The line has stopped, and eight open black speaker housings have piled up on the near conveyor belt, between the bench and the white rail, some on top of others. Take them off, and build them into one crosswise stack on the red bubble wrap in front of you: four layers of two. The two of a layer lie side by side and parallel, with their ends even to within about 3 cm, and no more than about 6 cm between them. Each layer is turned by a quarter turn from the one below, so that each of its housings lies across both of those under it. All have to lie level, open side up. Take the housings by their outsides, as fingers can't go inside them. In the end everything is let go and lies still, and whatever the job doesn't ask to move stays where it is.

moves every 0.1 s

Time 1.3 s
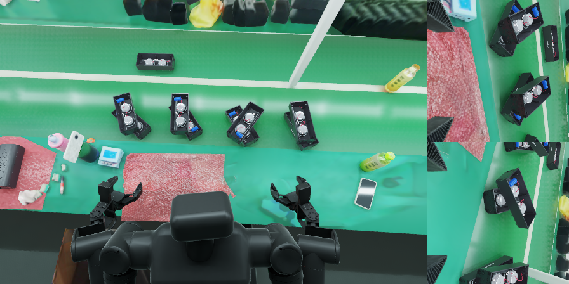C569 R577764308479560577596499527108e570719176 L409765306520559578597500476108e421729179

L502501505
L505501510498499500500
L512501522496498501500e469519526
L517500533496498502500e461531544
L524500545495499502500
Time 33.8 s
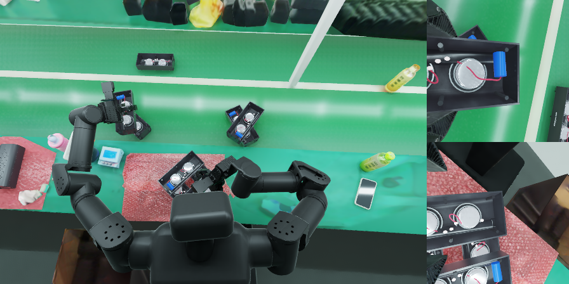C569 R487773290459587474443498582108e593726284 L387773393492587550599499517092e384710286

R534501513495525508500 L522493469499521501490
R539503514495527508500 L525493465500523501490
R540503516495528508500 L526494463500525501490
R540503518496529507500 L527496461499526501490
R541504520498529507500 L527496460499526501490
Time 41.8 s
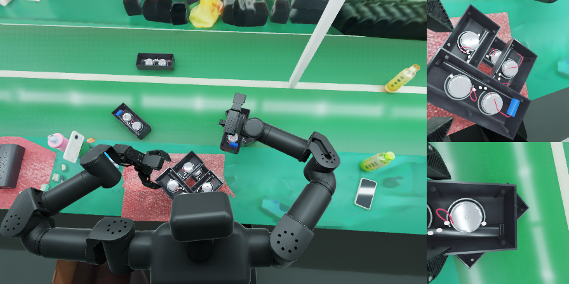C569 R525769366508594533597500476092e590700302 L451756307549587489479500402109e363693252

R468491463500478500490e506487499 L473504532500472501500
R467493462500477500490e503486501 L474506531499472500500
R468493462501477500490 L474508532499472500500
R468494462500478500490 L474509532499472500500
R468496461500478500490 L475510531499472500500
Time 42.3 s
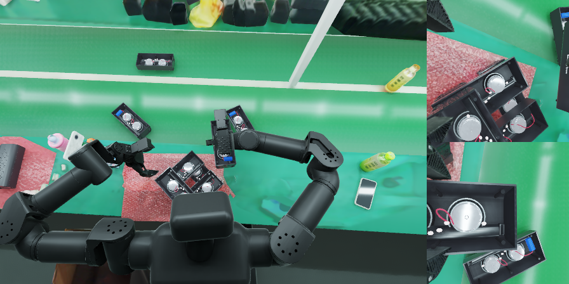C569 R508766347494594533599500516092e590696303 L438759325548587515530499405109e363690249

R466496461500477500490 L475512531499472500500
R466498461500477500490 L476512531499472500500
R466497463500478500490e485491510 L476513531499472500500
R467497463500479500490e482490511 L476514531500472499500
R472496468501481499490 L477516530500472499500
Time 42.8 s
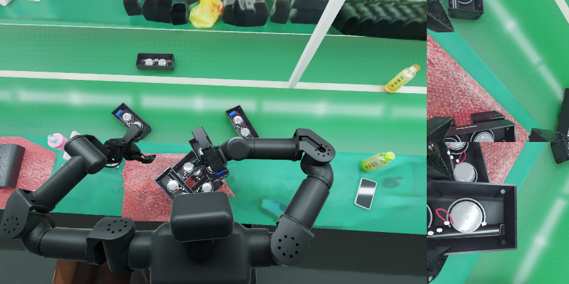C569 R491765329482594529585500552092e584693307 L425765341534586537574499433109e364694253

R475498471501483500490 L476517529499472499500e507530512
R479498476500486500490 L478517529499473499500e509534513
R483498479500488500490 L478518528499472498500
R487498486500492500490 L478519528499472498500
R491499489500494500490e492491504 L478519529499472499500
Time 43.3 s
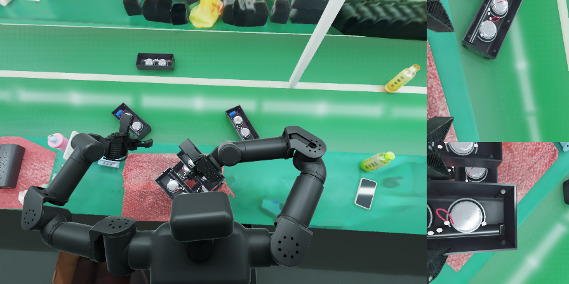C569 R482764318476594525573500569092e578692310 L412773357512586549598499478109e368708259

R495500494500497500490e495490503 L479520528499472499500
L480520528499472498500
L479519529499472498500
L479518529500472499500
L480517529500472499500e527529521
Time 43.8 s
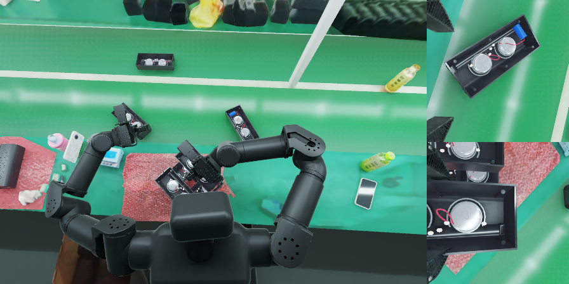C569 R482764318476594525572500570092e577690310 L399782373486586549595498530109e378720268

L480517529500472498500e530527524
L480515530500472498500
Re499493501 L479513529500473499500
Re499492501 L485510524500479499500
R501499501 L488509519500483499500
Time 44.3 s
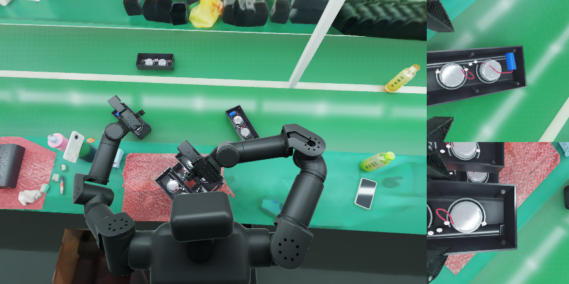C569 R481764317476594524572500570092e577688310 L389788386468587538573497569109e391728280

L491506514500488499500
L496504509500492499500
L499502504500496500500
L502501501
hold
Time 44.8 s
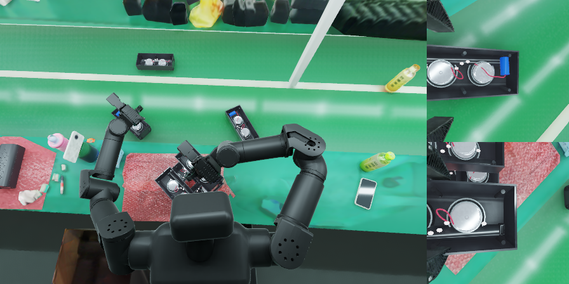C569 R482764317476594524572500570092e576688310 L387790389464587535565496576109e396728285

hold
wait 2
R500504500 L499505502
R500508500 L497509503
R500514500 L493517505
R500519500 L490523507
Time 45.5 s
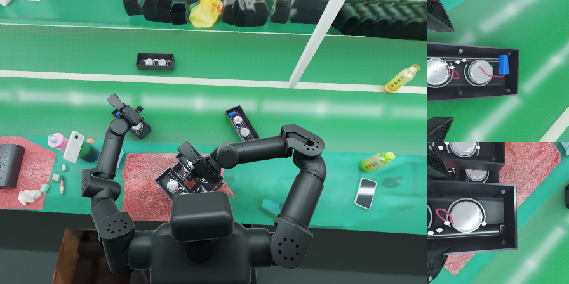C569 R481767318476594525572500570092e576689310 L385794392464587535565496575109e398728287

R501519499 L490524507
R501518498 L491522507
R500514499 L492520508
R500512499 L492520507
R500508499 L494514505
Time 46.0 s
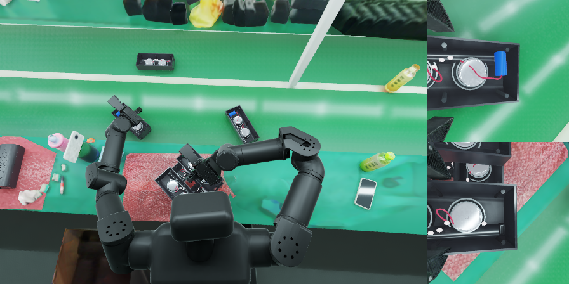C569 R482774318476594525572500570092e576693310 L380805395464587535565496575109e403725292

R500506499 L496509503
R500503500500500500516 L498503501500500500460
R500501500500500500516 L500501500500500500460
R500500500500500500514 L500500500500500500460
R500500499500500500508 L500500500500500500460
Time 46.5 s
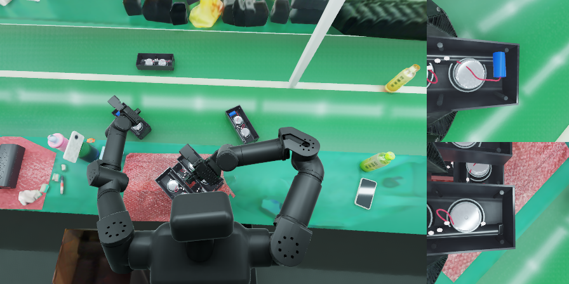C569 R481774318476594525572500570106e576693310 L380806396464587535565497576092e404724294

R500494499 L500495499500500500460
R500487499 L501490499500500500460
R500473501 L503474498
R501463502 L506460496
R500467503 L506462497
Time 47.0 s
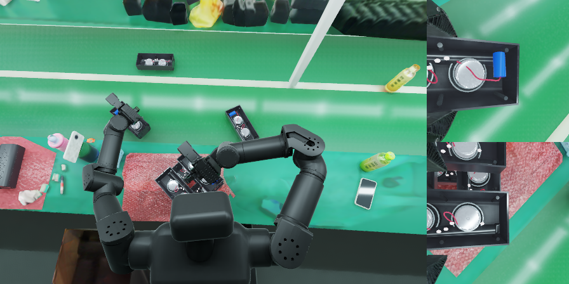C569 R481763317476594524572501570107e576688310 L381796394464587534565498576092e400725290

R500477503e501490500 L506471498
R501490501 L503485499
R500496501 L500493501
L499498501
L499498501e503503500
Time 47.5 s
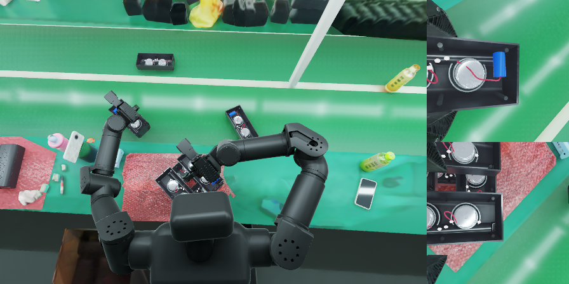C569 R481759318476594525572500570107e577686310 L382791393464587535566497575092e398725288

L500497501
hold
hold
hold
hold
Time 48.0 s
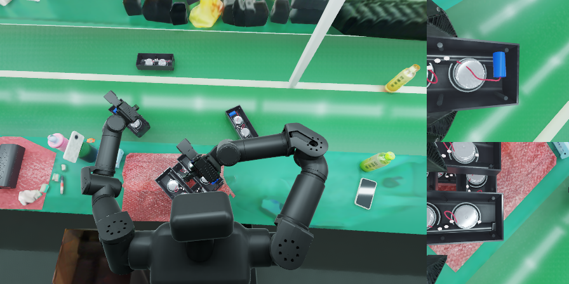C569 R481759318476594525572500570107e577686310 L382790393464587535565497576092e398726288

hold
hold
hold
hold
R503500503 L503497497500503500490
R506499507 L507494494500505500490
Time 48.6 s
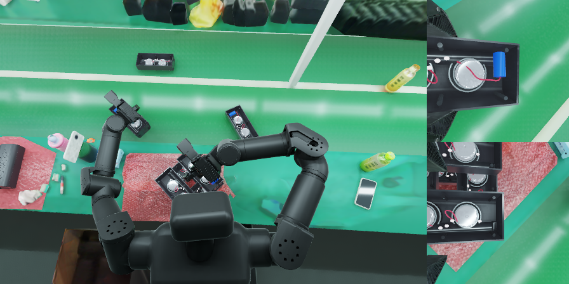C569 R482759318476594524571500570107e578686310 L384789393465587536567497574092e397726287

R512499515500502500500 L514486486500509500490
R516499521500503500500 L522480480500514500490
R523502528501504500500 L531472472500520500490
R526504533501504501500 L536468466500523500490
R531507538500505501500 L539465464501525501490
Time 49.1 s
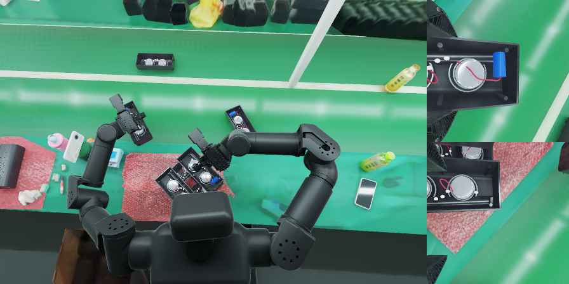C569 R492760330477594526574500567107e585685306 L399777379479587545587496549092e386726275

R534510541501506500500 L541464462501525501490
R536514542501506500500 L543465461500526500490
R536518539500506500500e516514490 L542465461500526500490
R536520540500506500500e513516491 L542467461501525501490
R533522538499506501500 L543468460501525501490e480471489
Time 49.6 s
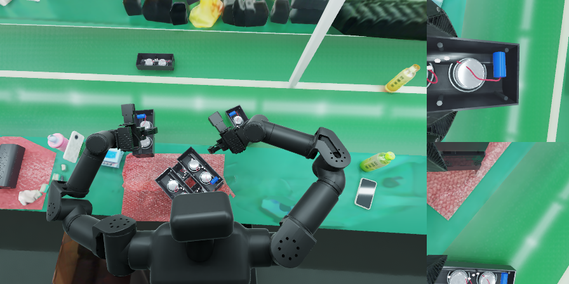C569 R510768351479593529580499560107e593689302 L421759359501587550600496504092e376719266

R534523539500506501500 L545471459500526500490e482470493
R535525539500506501500 L544472459501526501490
R535526537500506500500 L548478458501526501490
R534527536500506500500 L549481457500526500490
R531527532500505500500e496516500 L549487457500526500490e499489509
